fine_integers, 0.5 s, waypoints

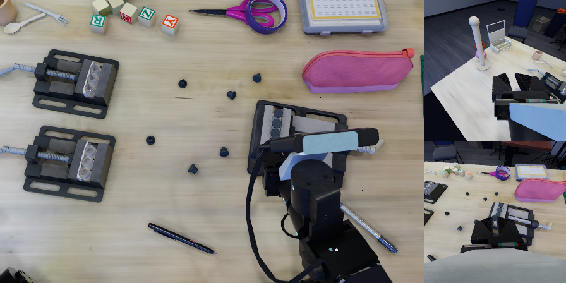R 279 -175 109, 86 12 -50, 13 -99 -1, 15. L 207 427 207, 72 60 -34, 64 -77 1, 33. Camera 8 -2 859, 33 -7 -94, -1 -100 7
27893,-17510,10854,-26541,-1694,-15233,1489,20691,42685,20741,-21599,-7882,-15171,3253

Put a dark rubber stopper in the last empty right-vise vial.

28983,-17915,12421,-25783,-878,-16362,1010,20691,42683,20734,-21588,-7906,-15153,3226
